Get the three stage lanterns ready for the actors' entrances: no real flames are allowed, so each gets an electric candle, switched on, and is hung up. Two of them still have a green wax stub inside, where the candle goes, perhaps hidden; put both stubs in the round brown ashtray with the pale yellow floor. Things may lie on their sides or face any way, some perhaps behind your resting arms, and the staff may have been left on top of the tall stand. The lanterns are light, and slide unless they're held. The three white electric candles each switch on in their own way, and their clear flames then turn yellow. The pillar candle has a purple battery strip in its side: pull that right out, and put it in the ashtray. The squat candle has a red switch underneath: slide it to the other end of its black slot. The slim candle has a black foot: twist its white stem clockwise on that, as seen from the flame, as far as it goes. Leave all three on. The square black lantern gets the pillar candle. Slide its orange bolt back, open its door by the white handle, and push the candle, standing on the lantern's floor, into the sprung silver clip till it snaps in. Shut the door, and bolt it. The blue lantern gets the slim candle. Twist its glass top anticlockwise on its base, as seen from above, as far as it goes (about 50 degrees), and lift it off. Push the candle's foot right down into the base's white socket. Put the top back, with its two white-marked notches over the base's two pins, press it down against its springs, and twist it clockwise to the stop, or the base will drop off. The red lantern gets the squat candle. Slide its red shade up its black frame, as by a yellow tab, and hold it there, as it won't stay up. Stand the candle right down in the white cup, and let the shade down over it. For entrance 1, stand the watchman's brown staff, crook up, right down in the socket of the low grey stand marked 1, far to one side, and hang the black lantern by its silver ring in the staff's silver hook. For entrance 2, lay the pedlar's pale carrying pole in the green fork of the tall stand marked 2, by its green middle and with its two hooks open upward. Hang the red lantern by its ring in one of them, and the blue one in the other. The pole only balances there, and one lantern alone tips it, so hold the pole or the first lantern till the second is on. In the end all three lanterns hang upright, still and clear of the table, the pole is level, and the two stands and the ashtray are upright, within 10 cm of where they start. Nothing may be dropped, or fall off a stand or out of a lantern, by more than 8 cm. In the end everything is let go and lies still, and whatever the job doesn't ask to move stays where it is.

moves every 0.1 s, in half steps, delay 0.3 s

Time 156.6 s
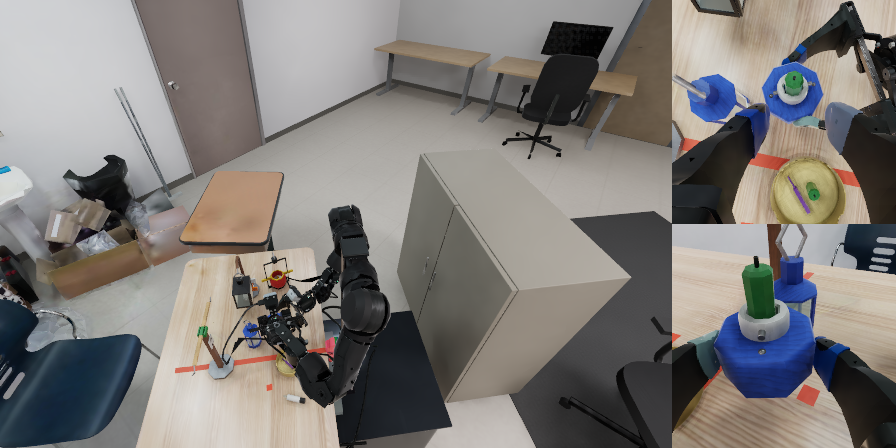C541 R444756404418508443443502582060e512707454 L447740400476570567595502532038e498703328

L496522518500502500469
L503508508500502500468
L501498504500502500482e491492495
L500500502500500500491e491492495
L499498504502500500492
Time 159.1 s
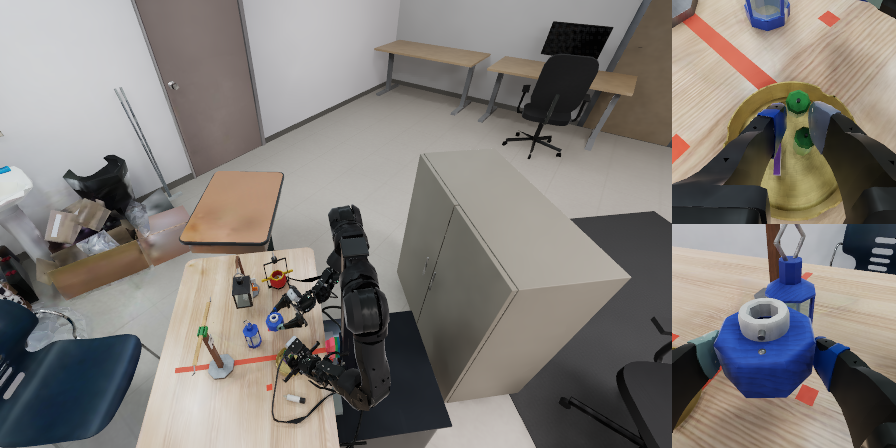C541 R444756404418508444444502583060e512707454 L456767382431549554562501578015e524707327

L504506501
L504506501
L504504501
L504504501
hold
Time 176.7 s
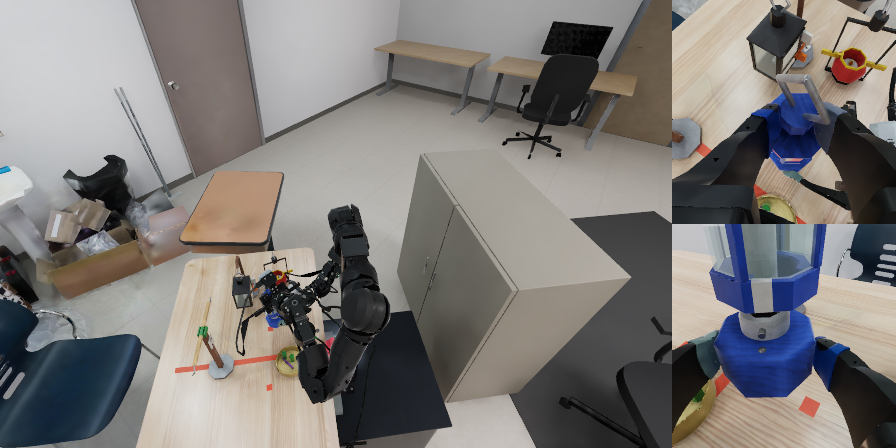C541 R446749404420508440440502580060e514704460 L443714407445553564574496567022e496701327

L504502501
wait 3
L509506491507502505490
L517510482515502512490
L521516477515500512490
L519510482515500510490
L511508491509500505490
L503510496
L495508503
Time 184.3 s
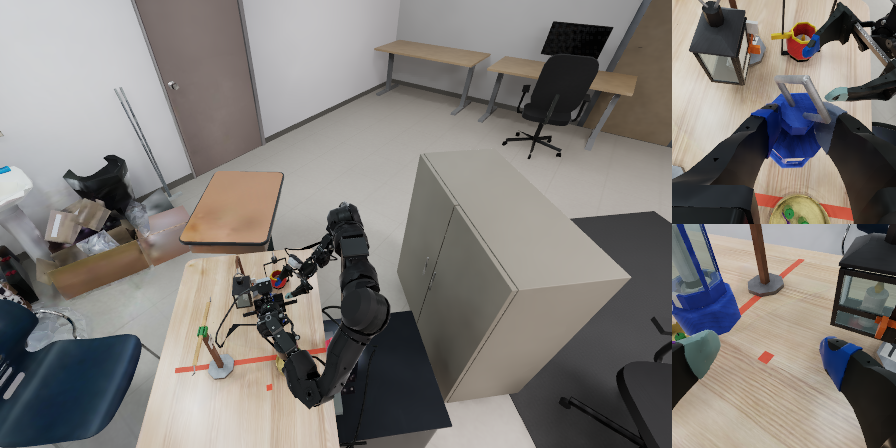C541 R448744431424523440440509579072e512685479 L445719407479553582596495528022e491695323

R505466565509566477488
R501466565509566479492e530484500
R499468564507564479489e594536464
R497466568504566482493
R488482557503546492495
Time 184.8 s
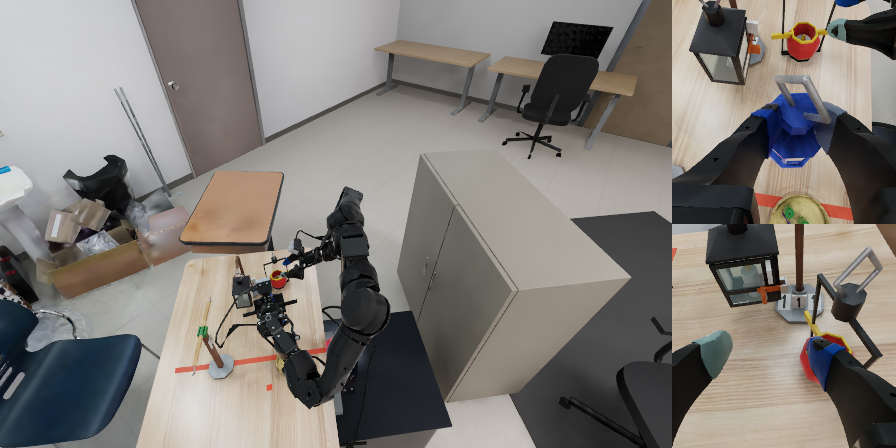C541 R448736451411545497499505600054e518674483 L445719407479553582596495528022e491695323

R481500538498528498500e533570434
R480500515502508502500e506536469
R493502505
hold
hold
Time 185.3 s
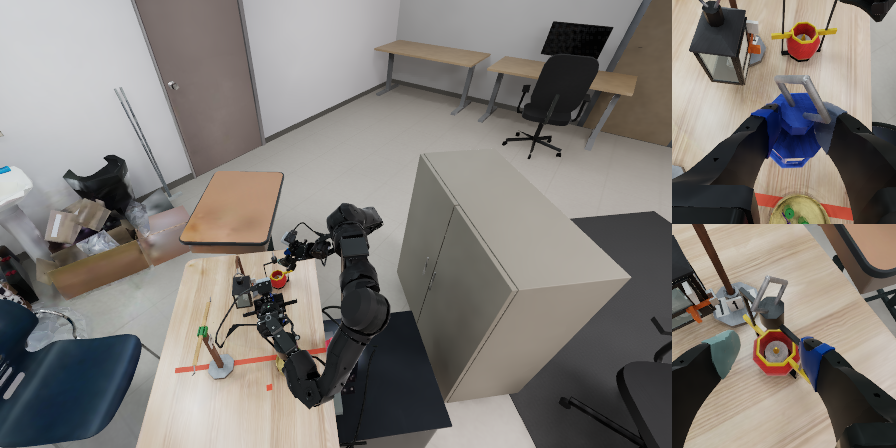C541 R446733462421554529534500594044e535687470 L445719407479553582596495528022e491695323

hold
R481512507
R462524513500498502500
R456528514
R460528513500496500500e479538473
R477516507500498498465e494532469
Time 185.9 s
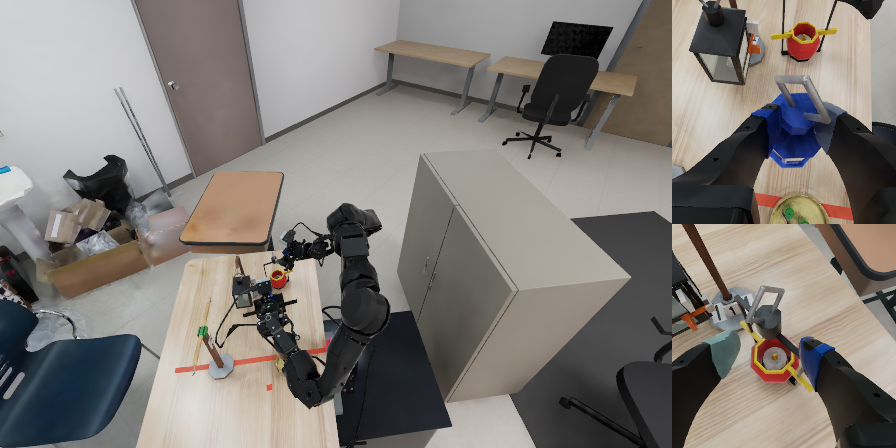C541 R443734464421553530535500594044e534690468 L445719407479553582596495528022e491695323

R495508505498504500465
R500500502500500502479
R500500500500498500488
R500500500500500500488
R500500500500500500488
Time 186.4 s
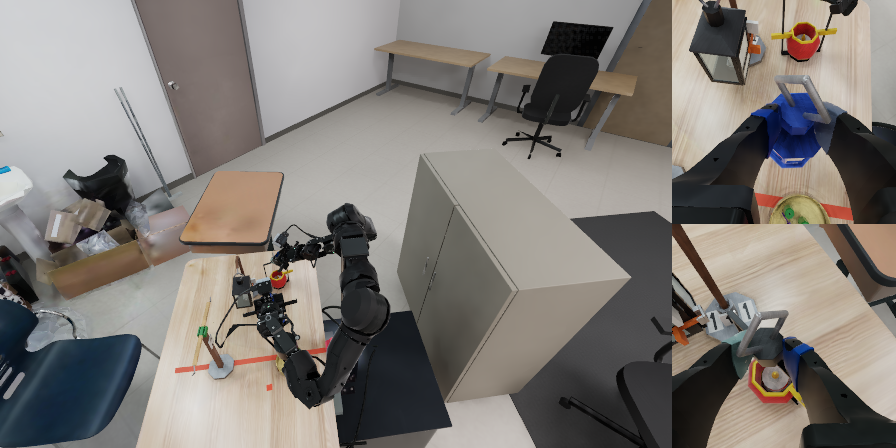C541 R437738466421554528533500594022e530696464 L445719407479553582596495528022e491695323

hold
R502482498 L491504477500492502490
R503464494500496500490 L484506451500486502490
R517452452500464502490 L473512416500478500490
R528450411501434504490e543446524 L467516399500474500490
R534462386502424502490e531448526 L464516390498472500490
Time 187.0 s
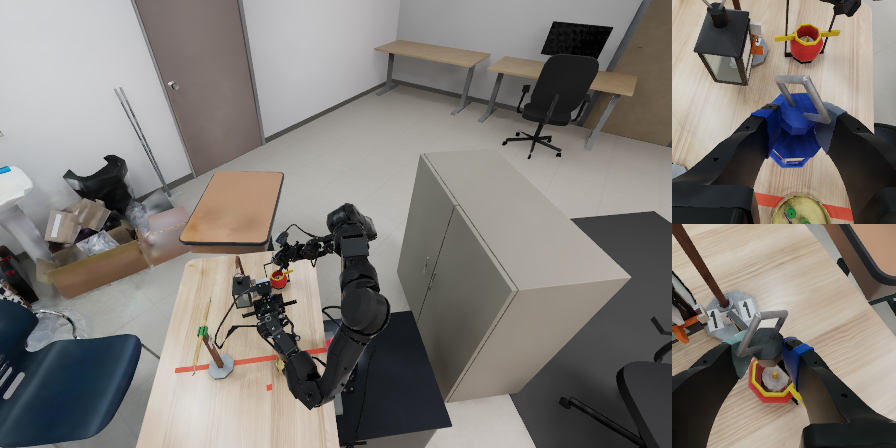C541 R437738465421555527533500594022e531695465 L444719405476552582595496530022e493694321

R528468385502426502490 L466516390498472500490
R506472380502430502490 L463514390500472500490
R491476376499438504490 L461516390500472500490
R477480372497442504490 L454514393500472500490
R469480371497442504490 L448514394500472500490
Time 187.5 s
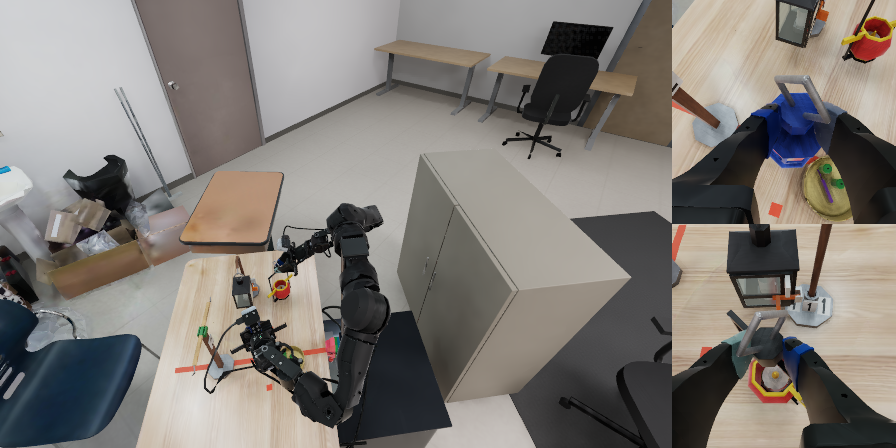C541 R443730445418555487485501599022e536685471 L436721382459553574587498550022e502690312

R447484386499450504490 L444510395500472500490
R427488397499460504490 L440508395500470500490
R407488411499468506490 L436504408500474500490
R398486418497470506490 L436504423500478500490
R392488449497478504490 L431498456502484502490
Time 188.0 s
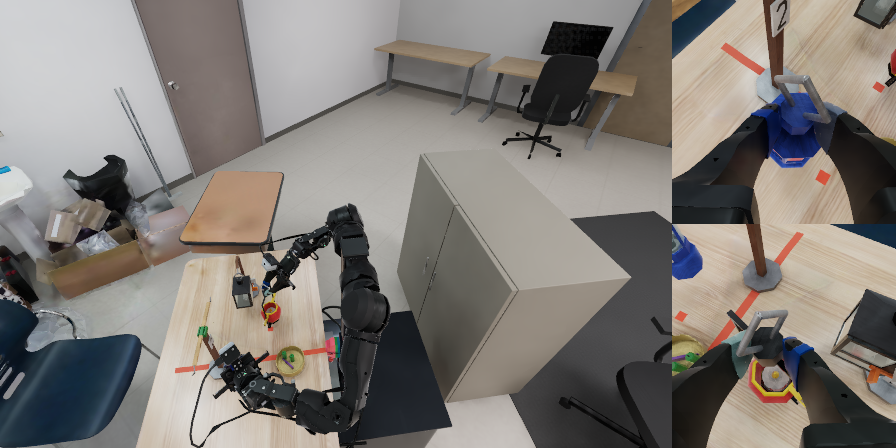C541 R436727413437556446436501577022e514692473 L423726353441553561571498571022e505686309

R386490476498484502490 L429496474502488502490
R409492500500490502490 L439494488502494502490
R432490509498494502490 L451496489502496500490
R467492504 L475498495
R486492498 L490498499
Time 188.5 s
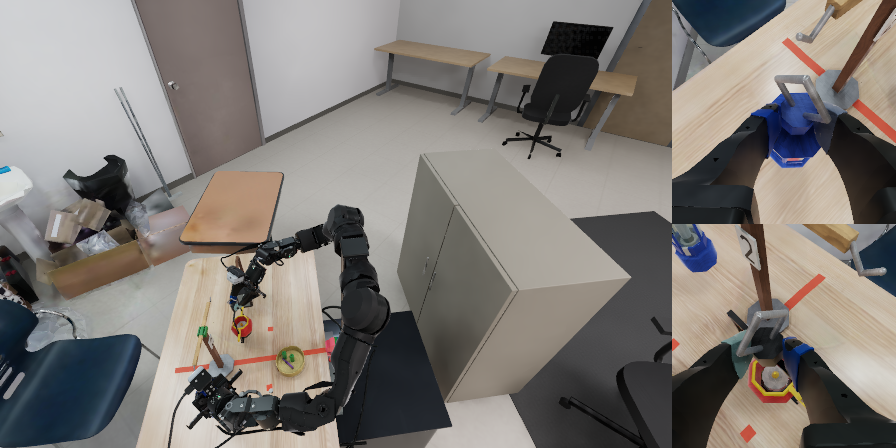C541 R412727400449555434421500561022e489699461 L407727338432553550559498581022e496687313

R499492494
R499490492
R499490492
R499490492
R499492494
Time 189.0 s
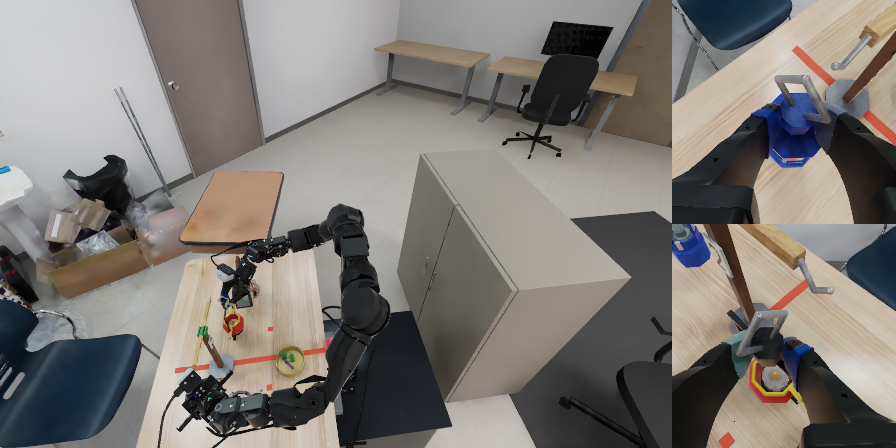C541 R406727402450555433420500560022e483698458 L402727337431553549557498582022e491687316

R499494496
R500496498
hold
hold
hold
hold
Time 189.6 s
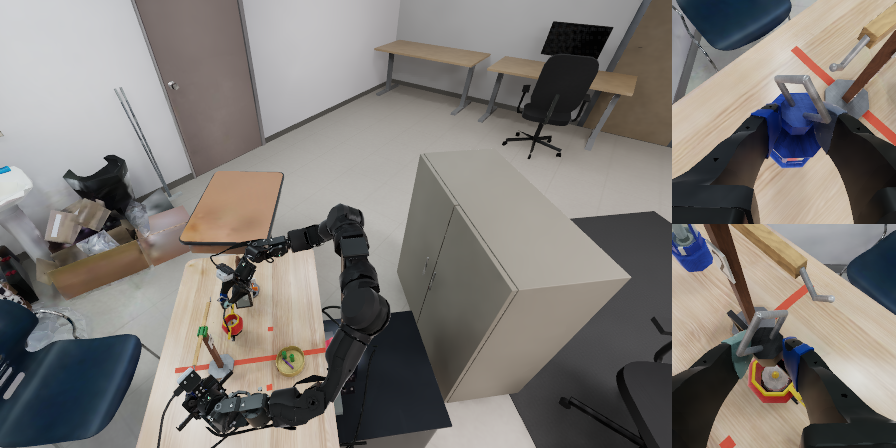C541 R406726401450554433420500560022e482698458 L402726337431553550558498582022e491687316

R486500516500504500490
R472498530502508500490
R457498536502508498490
R451498536
R455500520e464474495 L497500510498498500490
R464502499e467476493 L495500520
R482504483 L496502532e496496499
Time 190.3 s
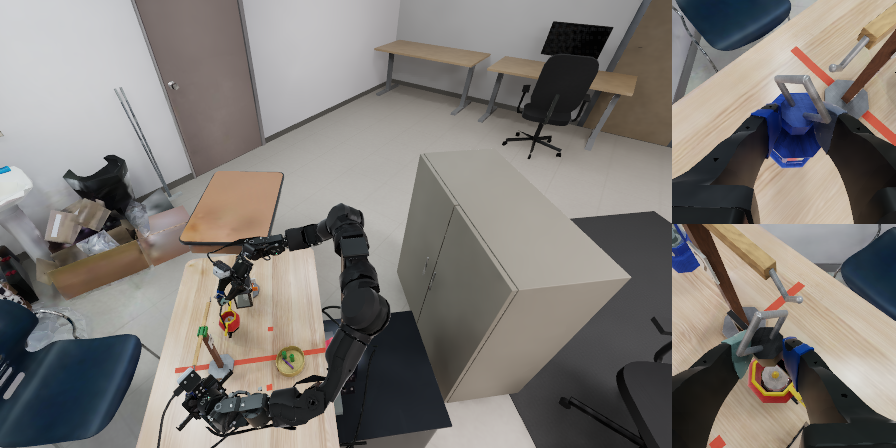C541 R401725405449554434421500561022e480696458 L402726337432553550558498582022e491687316

R493504475 L499506536e496496501
R500510474 L498512528
R501516476 L497514522
R500524486 L500524514
R499530496 L501532504
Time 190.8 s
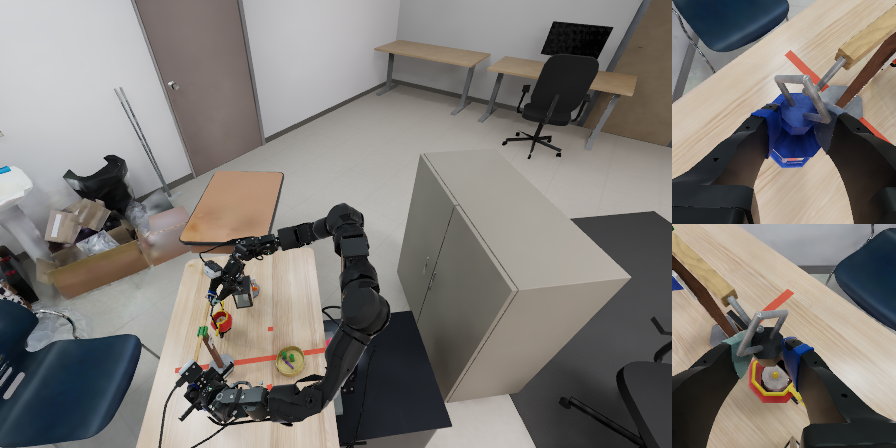C541 R396726403448554434422500562022e474693455 L401727343431554549557498582022e490687317

R499526506e497494504 L502526498
R501514506e497494508 L503514496
R499506504 L505508497
R499506506 L504506499
R499506506 L504506499
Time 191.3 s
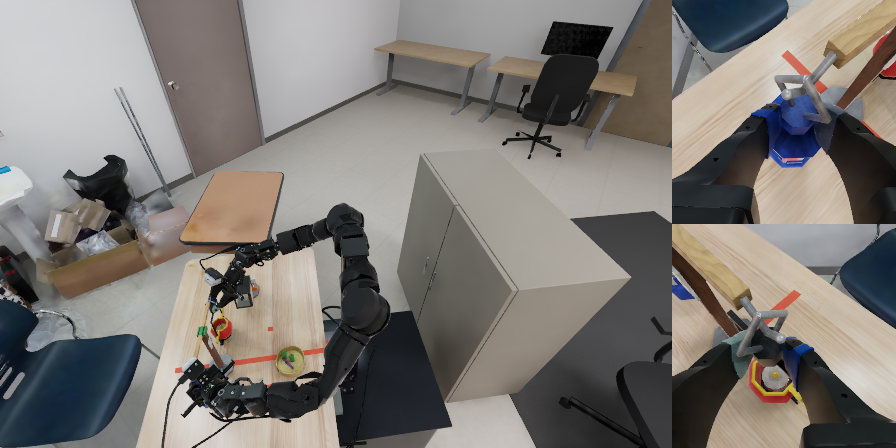C541 R396729400448554433421501562022e474694453 L400730345431553549557498582022e489688319

R499506506 L502504498
R499506504 L502504500
R499504504
hold
R499504504
R499506506
R499504506500500500521 L500500500500500500521
R500502502500500500521 L500500498500500500521
R502500500500500500515 L500500498500500500515
hold
R512494514e505488525 L512492489
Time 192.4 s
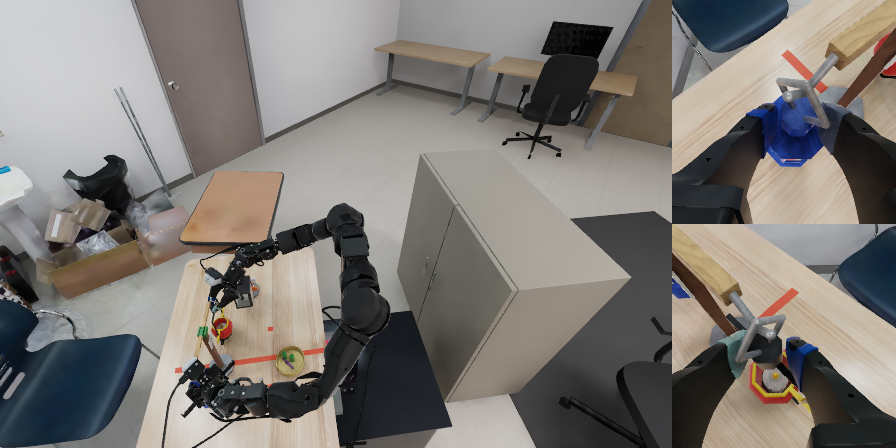C541 R396730400448554434422501562026e473693454 L400731345431553549557499582027e489688319

R521484525e513484540 L525482481
R529476540 L541476469
R535468539 L547472466
R537472539 L544472472
R531474537 L540474475e537472467
